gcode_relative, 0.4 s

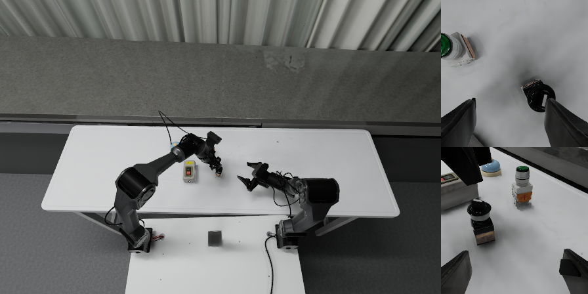R 257 -137 87, 58 73 -36, 78 -63 0, 69. L 305 6 109, 22 -26 -94, -69 -72 4, 59. Camera -170 -17 1029, 51 -2 -86, -3 -100 0

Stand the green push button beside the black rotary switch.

T1 G91 G1 X3.6 Y-45.8 Z5.1 A-0.7 B0.8 C-11.5 S70.2
T2 G91 G1 X14.5 Y10.1 Z-3.3 A-3.9 B-4.2 C11.5 S59.6
